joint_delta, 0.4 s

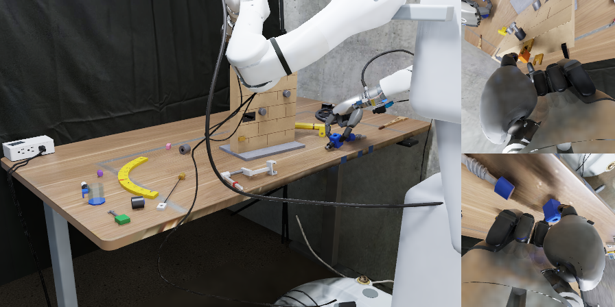R joints -91 -63 -14 -140 -35 -31 11, 345 -159 38, 1 8 -100, -99 12 0, 28, tips -79 -145 223, -78 -182 224, -38 -138 130, -17 -140 127, 0 -149 119. L joints 21 47 28 -128 10 38 -50, 522 45 321, -21 -45 -87, 98 -8 -19, 29, tips -56 151 219, -56 189 220, -22 149 125, -2 151 121, 15 158 110. Camera -520 1135 496, 69 -64 -32, -68 -73 0

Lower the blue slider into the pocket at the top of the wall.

R389495679455597559480472i500499500 L487479452505458493500503t500501500i500499500
